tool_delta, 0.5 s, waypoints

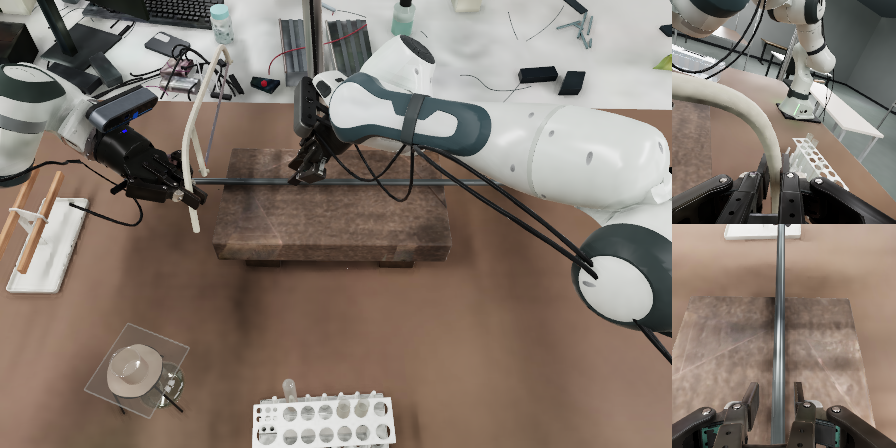R -64 759 629, -57 82 -2, -2 1 100, 36. L -212 632 468, 84 24 -48, -39 -36 -85, 12. Camera 932, 2 83 55, 100 -2 0

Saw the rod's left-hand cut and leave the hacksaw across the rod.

R485499522498500500501 L500500500500500500488
